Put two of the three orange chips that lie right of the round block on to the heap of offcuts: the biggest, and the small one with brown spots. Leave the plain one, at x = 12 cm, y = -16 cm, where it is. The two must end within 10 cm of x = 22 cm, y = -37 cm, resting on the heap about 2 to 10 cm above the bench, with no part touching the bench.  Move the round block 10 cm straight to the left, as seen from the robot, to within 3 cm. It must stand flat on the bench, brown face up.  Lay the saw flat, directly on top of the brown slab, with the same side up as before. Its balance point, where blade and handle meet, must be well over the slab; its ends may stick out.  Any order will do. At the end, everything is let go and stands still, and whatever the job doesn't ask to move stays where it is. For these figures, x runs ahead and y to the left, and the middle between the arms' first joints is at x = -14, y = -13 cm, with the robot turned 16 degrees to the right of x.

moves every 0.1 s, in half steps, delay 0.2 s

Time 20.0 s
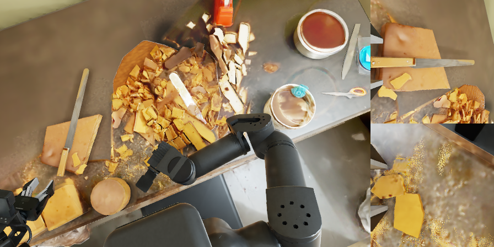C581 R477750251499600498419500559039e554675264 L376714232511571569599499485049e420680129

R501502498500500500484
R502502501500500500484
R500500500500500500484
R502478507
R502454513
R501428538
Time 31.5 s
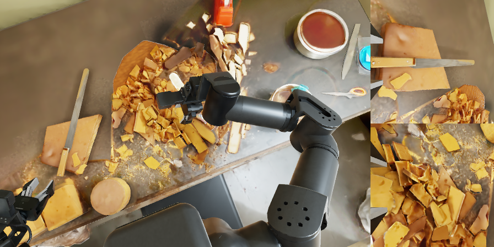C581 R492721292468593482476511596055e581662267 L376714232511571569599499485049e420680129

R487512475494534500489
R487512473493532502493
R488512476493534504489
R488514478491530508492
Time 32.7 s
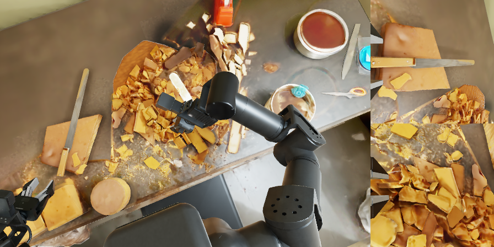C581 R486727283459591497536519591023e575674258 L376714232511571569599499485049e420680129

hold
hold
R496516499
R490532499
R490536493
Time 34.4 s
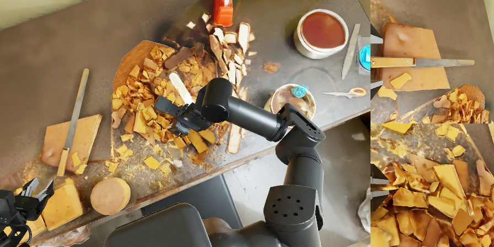C581 R483736282459591496538521590009e576673260 L376714232511571569599499485049e420680129

R502474507
R503468509
R502466509e512468524
R501478504e512470522
R504494507
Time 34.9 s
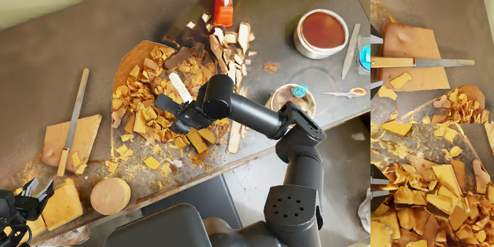C581 R483730283458591496538522590009e576671262 L376714232511571569599499485049e420680129

hold
hold
hold
R501488490504504501492
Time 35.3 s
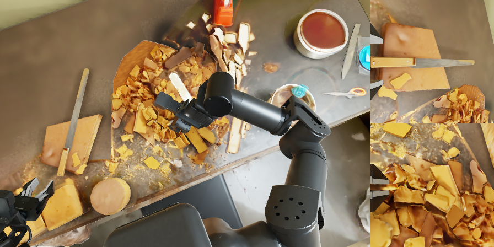C581 R484730284459591497538521590009e577669263 L376714232511571569599499485049e420680129

R501478482510506501492
R499488477518512503492
R496502480524518505492e534508470
R498510470522520504492e534512464
R501512469524520503492
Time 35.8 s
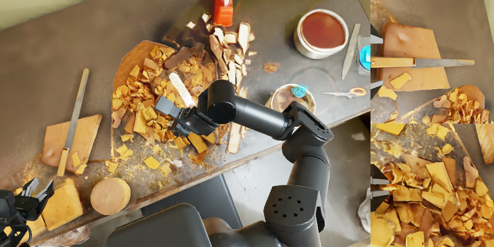C581 R483726283457590511546511588009e580670260 L376714232511571569599499485049e420680129

R497512468524522503492
R498512466522522502492
R493510467522522502492
R493510467522524502492
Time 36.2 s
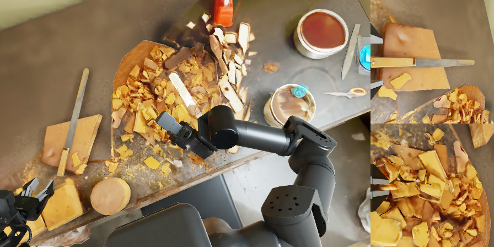C581 R483728280460583540562492578009e584676250 L376714232511571569599499485049e420680129

R492512464522524502492
R492512464520524502492
R492512464520524502492
R493512467520526502492
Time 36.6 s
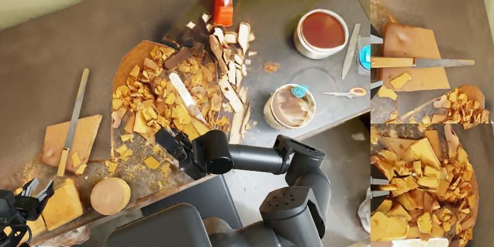C581 R483728278468573560575480563009e582682240 L376714232511571569599499485049e420680129

R493516467518528501492e464540416
R493516467518528501492e458538408
R494522465518530501492
R489524466518530501492
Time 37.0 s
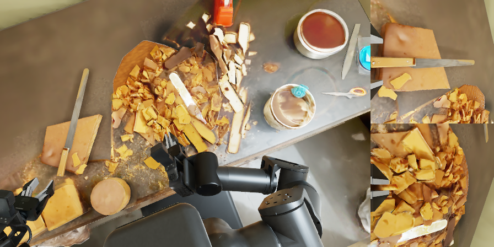C581 R481729273484558580587471539009e574690225 L376714232511571569599499485049e420680129

R485526466516526501492e441520416
R486526469515524500492e441514411
R497532480506518500492
R500532500502508499492
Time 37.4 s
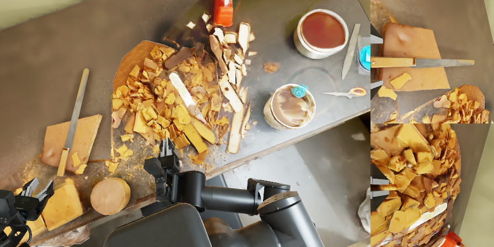C581 R479732269499546589593467518009e565695213 L376714232511571569599499485049e420680129

R504524514e487500475
R502518513e489500474
R507522506
R506524508
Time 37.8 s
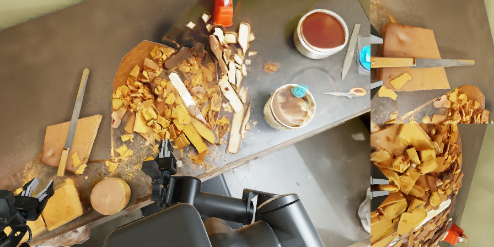C581 R479736270504542591594467511009e560695206 L376714232511571569599499485049e420680129

R503520503
R501514498
R499512496
R499512496
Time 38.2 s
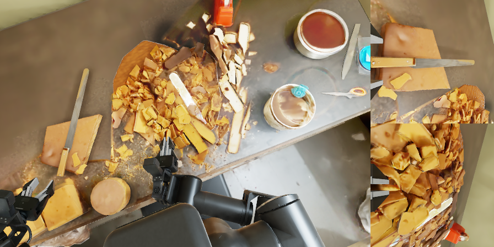C581 R480738272505542591594467510009e560695205 L376714232511571569599499485049e420680129

R499512496
R499512496
R499512496
R501512496
R501512496
R499512496
R499512496
R499512496
R499512496
R499508496496500499514
R499506496496500499512
R501504496498498499509
hold
R501488490
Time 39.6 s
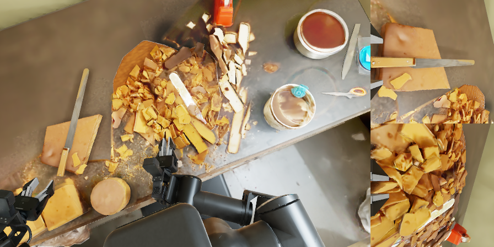C581 R480739271505543590594467511019e559696205 L376714232511571569599499485049e420680129

R499472481
R501464484492492500500e514494473
R505462489485486500500e526492476
R516456501481482501500
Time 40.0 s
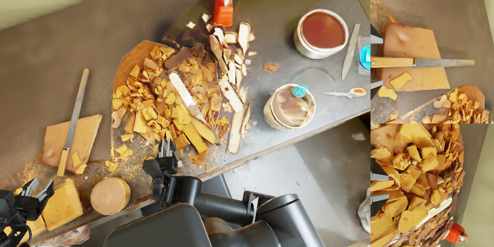C581 R479735270503544590593466513020e561695204 L376714232511571569599499485049e420680129

R516456509477476499500
R516450515477476499500
R516448515477476499500
R516448517479478500500
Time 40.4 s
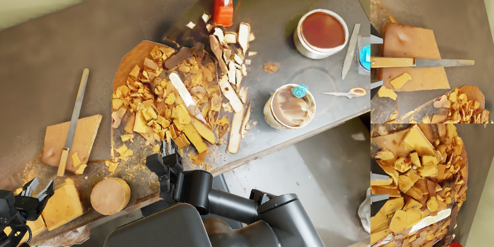C581 R482727269488560579588470536020e567694204 L376714232511571569599499485049e420680129

R515448521481480501500
R511456518483484501500
R511464518487490502500
R507478512495496503500
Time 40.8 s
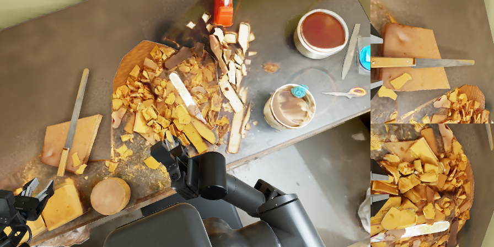C581 R484719270478571566581476554020e567694207 L376714232511571569599499485049e420680129

R503490509e503500511
Re507500511
hold
hold
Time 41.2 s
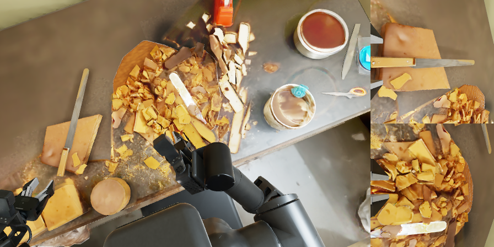C581 R485716272475574563580479557020e563695207 L376714232511571569599499485049e420680129

hold
hold
hold
hold
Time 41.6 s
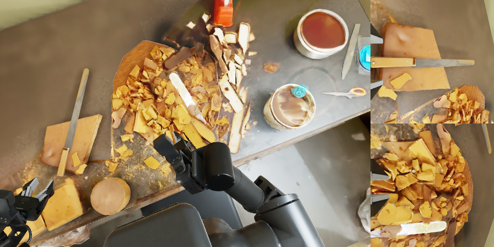C581 R485716272475574563579479557020e564695208 L376714232511571569599499485049e420680129

hold
hold
hold
hold
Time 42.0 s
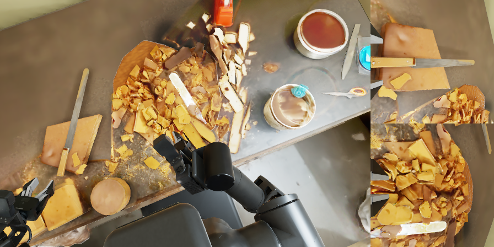C581 R485716272475574563579479557020e564695208 L376714232511571569599499485049e420680129

hold
hold
hold
hold
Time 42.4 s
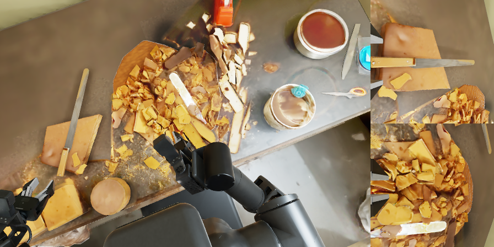C581 R485716272475574563579479557020e564695208 L376714232511571569599499485049e420680129

done
